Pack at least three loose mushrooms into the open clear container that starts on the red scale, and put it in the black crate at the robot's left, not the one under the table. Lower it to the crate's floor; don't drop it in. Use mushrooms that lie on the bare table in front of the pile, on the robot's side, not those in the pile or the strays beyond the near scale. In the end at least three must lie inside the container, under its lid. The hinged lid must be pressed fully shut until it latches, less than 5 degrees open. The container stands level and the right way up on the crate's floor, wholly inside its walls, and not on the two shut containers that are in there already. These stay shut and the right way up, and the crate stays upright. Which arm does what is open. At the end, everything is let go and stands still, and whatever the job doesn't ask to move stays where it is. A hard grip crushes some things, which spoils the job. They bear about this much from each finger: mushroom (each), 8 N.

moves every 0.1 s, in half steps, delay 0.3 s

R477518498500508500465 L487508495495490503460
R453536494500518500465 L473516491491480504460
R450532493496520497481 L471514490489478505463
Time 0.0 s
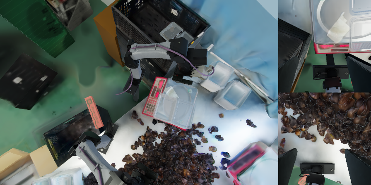C577 R504686190545587480456502410087 L560688317540590483459501409087

R444524494495522494500 L467504487487474500484
R438530492495526494500 L463504484484470499491
R429540490496528497500 L459508484483468502500
R452524492495520498500 L471502487487476500500
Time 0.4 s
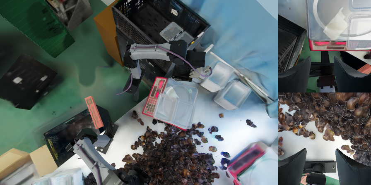C577 R498693190542588479451503413052 L556692316536592483466496406037

R454524492495520498500 L473504486487474500500
R447532488494524496500 L471508485485472501500
R432542489495528498500 L463512484483468502500
R454524492495520498500 L474502488488474499500
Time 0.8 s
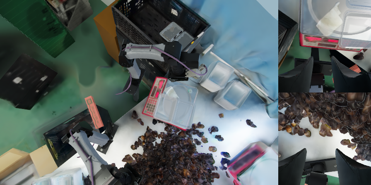C577 R488699190539588474441503419052 L551694315535592483478490403032

R454524492495518498500 L473504486487474500500
R447534488494522496500 L471510485487472502500
R433544490495524498500 L463514484484468503500
R457526494495514498500 L477504489487474500500
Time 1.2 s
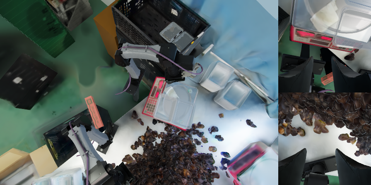C577 R479706189536588468431502428052 L546697313535592482492484402032

R459526493495512498500 L477504489487472500500
R454534492494516496500 L473510486487470502500
R439544494496520497500 L463516484484468503500
R462526496496510497500 L477508489487474500500
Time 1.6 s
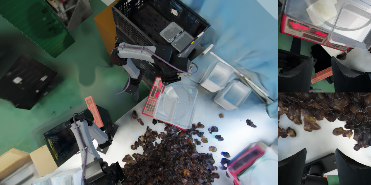C577 R469713188530588463422501438052 L541700311534592481504479402032

R463528493496508495500 L477506489487472500500
R455534491494512496500 L476510487487470502500
R444544494494516496500 L466516485485466505500
R466528494494508496500 L480508490487472502500
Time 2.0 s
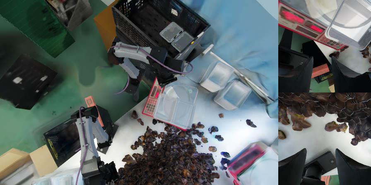C577 R460720186525588459414500449052 L535703309533592480518473405032

R465528493495506498500 L480508490487472502500
R457532490494510496500 L476512487487470502500
R443544492495516498500 L469516486484466503500
R463528493495508498500 L482508491487472500500
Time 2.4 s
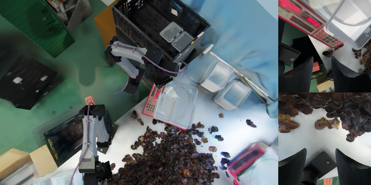C577 R451727186520587455408500460052 L530706308533592479531469410032

R463528493495506498500 L482508491487470502500
R454532489492510497500 L476514487487468504500
R445544491495516498500 L469518486485464505500
R465532493496508497500 L482510491487470502500
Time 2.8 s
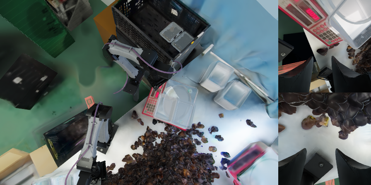C577 R442734185514587452404500471052 L525709306532592478543465416032

R470528493496506497500 L485508492487468502500
R471524490494506496500 L483510493487468502500
R469526491496508497500 L482514491488468503500
R474524493496506497500 L486510494488468503500
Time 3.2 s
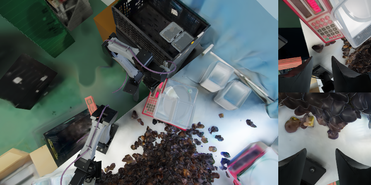C577 R433741184509586450402499482052 L519711304532592476553462424032

R481516494 L494508496492474502500
R493506495 L492506497492476502500
R499500494495498498500 L492506497492478502500
R501496493495498498500 L490506498492478502500
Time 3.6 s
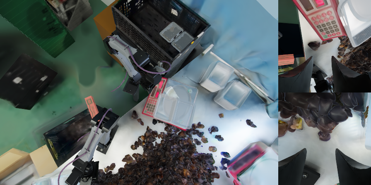C577 R428745184505586449401499488052 L515714302532591475562460432032

R501496493 L491508500494478501500
R501496493 L492508502494480501500
R503496492 L492508502494478501500
R501496493 L497506504496482500500
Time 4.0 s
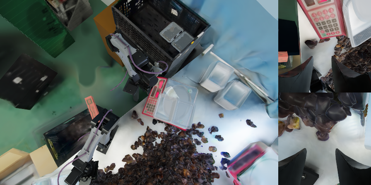C577 R427746184505586450401500489052 L513715301532591475567459439032

R502498495 L503502505497486499500
L505500506499490498500
L503500505499494498500
L501500506
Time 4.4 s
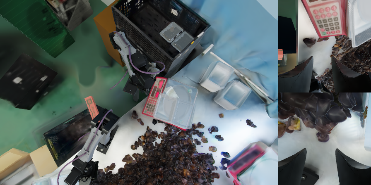C577 R427746183506585448401500488052 L511716300533591474572458445032

L501500506
L500500504
hold
hold
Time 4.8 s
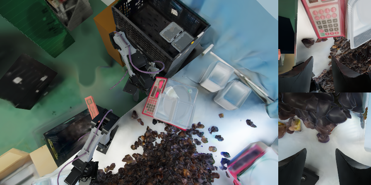C577 R427746183507585448401500488052 L511716301534591475574458447032

hold
hold
hold
R498524496
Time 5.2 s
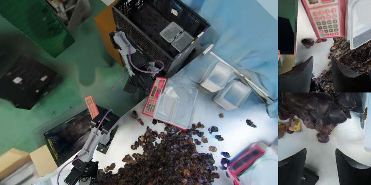C577 R427746183507585448401500488052 L511716301534591475574458447032

R496548491
R502562499
R506560508507500496500
R504548509505500497495
R503538505502500499495
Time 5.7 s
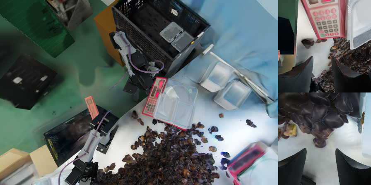C577 R426750181505584446401499488052 L511716301534591475574458447032

R504532507504500498495
R504526507504500498495
R504518505502500499495
R504512505502500499495
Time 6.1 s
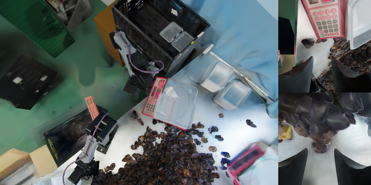C577 R426758181506585447401500488048 L511716301534591475574458447032

R503508505502500499495
R502506504502500499495
R502506504502500499495
R502504504502500499495
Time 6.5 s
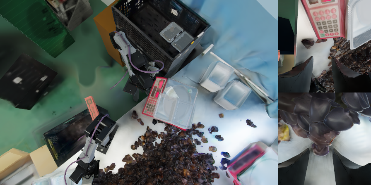C577 R426760182507585448401500488041 L511716301534591475574458447032

R502504504502500499495
R504504503502500499495
R504504503502500499495
R502504504502500499495
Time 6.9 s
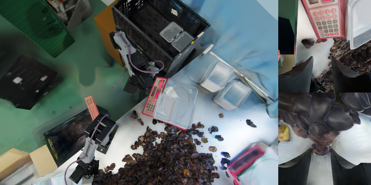C577 R426761182507585448401500488034 L511716301534591475574458447032

R502504504502500499495
R502504504502500499495
R503504505502500499495
R502502504
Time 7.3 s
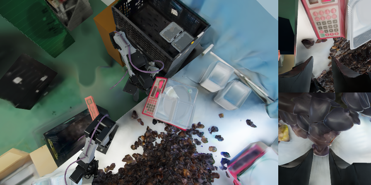C577 R426761182507585448401500488027 L511716301534591475574458447032

R503502505
R502502504
R502502504
R504490503
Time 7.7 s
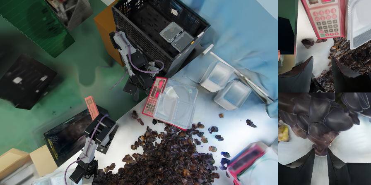C577 R426761181506585448401500488022 L511716301534591475574458447032

R504478503
R500452500
R492426488
R482392473487502506500
R473364458481502511500
R474366457479500512500
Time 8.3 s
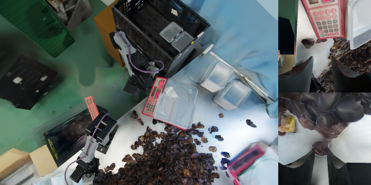C577 R429760187511588454401506488022 L511716301534591475574458447032

R477378462481500511500
R481414469485500510500
R481440471485500510500
R485458474487500509500
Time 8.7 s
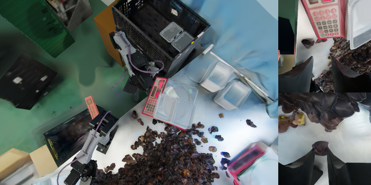C577 R429745186511588455401506488022 L511716301534591475574458447032

R486462476487500509500
R486460476487502509500
R484462477486502507500
R489468481487502506500
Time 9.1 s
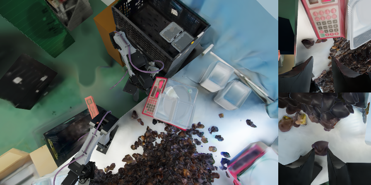C577 R428741185510588454401505488022 L511716301534591475574458447032

R492482488493500504500
R496490493
R497494495
R498498496
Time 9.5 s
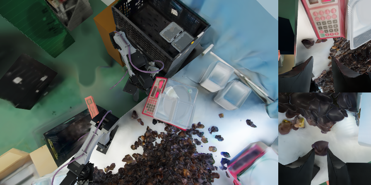C577 R427737183508586450401502488022 L511716301534591475574458447032

hold
hold
hold
R523482498500486500500
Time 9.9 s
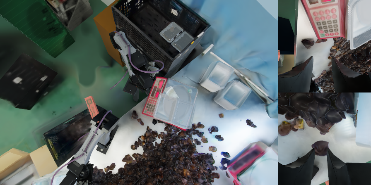C577 R426736182507586449401501488022 L511716301534591475574458447032

R546464493501474502500
R567446492500462504500
R576440492500456504500
R577440494500454504500
R577444494501454506500
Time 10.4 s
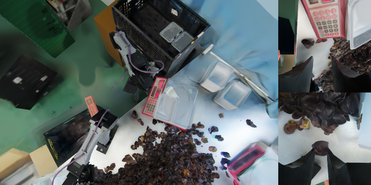C577 R429734182510586449402501482022 L511716301534591475574458447032

R577456498501456506500
R576468501504460507500
R551486504505474506500
R550494507506476508500
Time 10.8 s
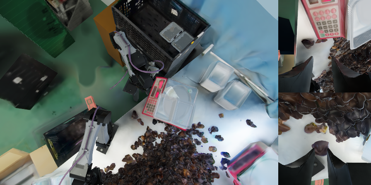C577 R446721179525584452412499452022 L511716301534591475574458447032

R560498509506472508500
R551498508504476507500
R553502508504476507500
R562506508503472510500
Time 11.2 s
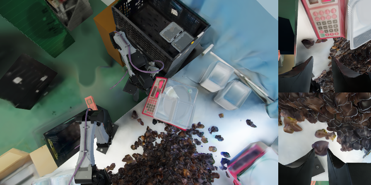C577 R456717179533584458423498436022 L511716301534591475574458447032

R555502504502476508500
R555504504502476508500
R562504503500472509500
R555504504499476507500
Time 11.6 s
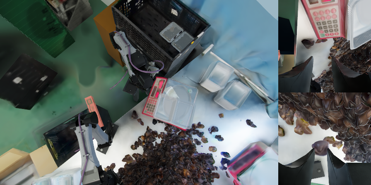C577 R469717180540586468439499420022 L511716301534591475574458447032

R558504505499474507500
R564502509499470507500
R556504506499474507500
R555506517499472507500
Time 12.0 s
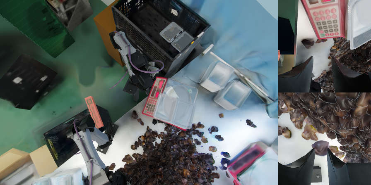C577 R479717181543587475453499412022 L511716301534591475574458447032

R560504526497468508500
R554502525496470506500
R552504533496472506500
R553504541496470506500
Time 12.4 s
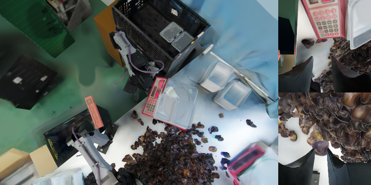C577 R491717184546587485470499405022 L511716301534591475574458447032

R553504545496470506500
R550504547495472507500
R550504551495472507500
R552504557495470507500
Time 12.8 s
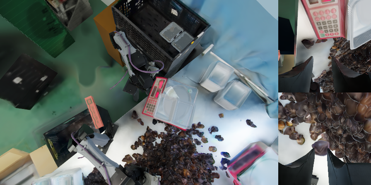C577 R502717191547588494488499401022 L511716301534591475574458447032

R552506557496472506500
R550506558496472506500
R550506558496472506500
R551506559496472506500
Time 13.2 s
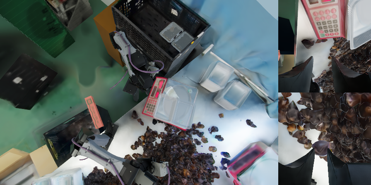C577 R511716201547588502508498400022 L511716301534591475574458447032

R552506561496472506500
R550508562496472506500
R531506541495482504500
R527508542495482504500
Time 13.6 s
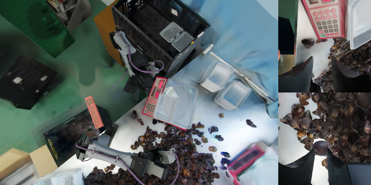C577 R521716212544589511526499403022 L511716301534591475574458447032

R530506552495478504500
R538508568495472504500
R525510552496480506500
R521510552495480507500
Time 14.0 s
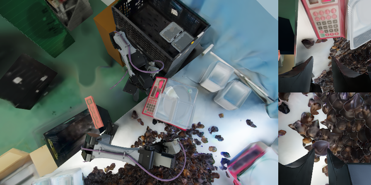C577 R527716220543589516536499407022 L511716301534591475574458447032

R523508560496478506500
R526510576495474504500
R516512556495482504500
R513510558495482507500
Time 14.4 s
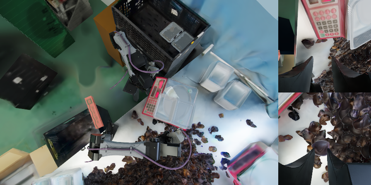C577 R534716232539589522550499413022 L511716301534591475574458447032

R517508563494482505500
R522510576495478504500
R511514555494484505500
R511514555495484507500
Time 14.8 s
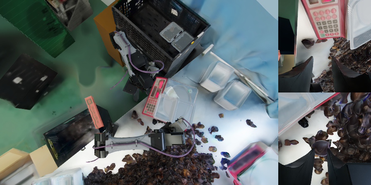C577 R538716243536589527560500420022 L511716301534591475574458447032

R513512563495482507500
R520512577495478504500
R511516559495484504500
R510518557495482504500
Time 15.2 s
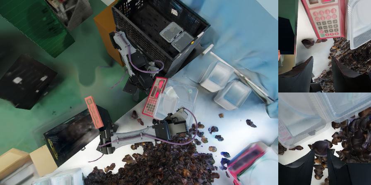C577 R541716254532590530568500427022 L511716301534591475574458447032

R514518565495480504500
R518520574495478504500
R509522556495482507500
R502538532495488504500
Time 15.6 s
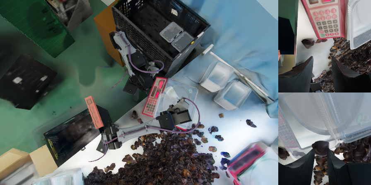C577 R544717264529590533574500433022 L511716301534591475574458447032

R499546516497492504500
R495554512495494504500
R481556507494494510500
R480552505494494510500
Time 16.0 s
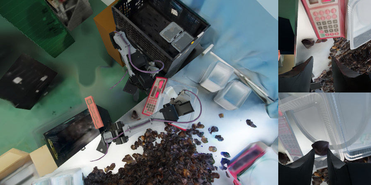C577 R548718274527590535580500440022 L511716301534591475574458447032

R481548503494494510500
R480548501494496510500
R482548500495496509500
R480548501495496509500
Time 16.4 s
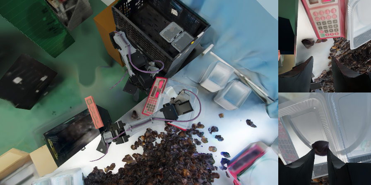C577 R549722275527589536580499441022 L511716301534591475574458447032

R479546499495496509500
R479540499495496507500
R479532499495496507514
R479526499495496507514
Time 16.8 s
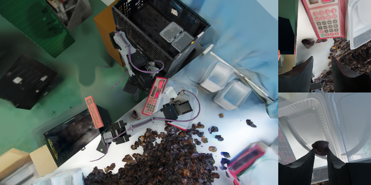C577 R549726275527590535581499441022 L511716301534591475574458447032

R479522499495496507508
R479522499495496507500
R480520501496496506500
R480522501495496507500
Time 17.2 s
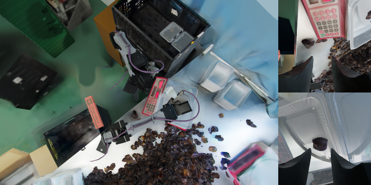C577 R549728275526590535581500441035 L511716301534591475574458447032

R484516499495496504500
R490508498
R494504496
hold
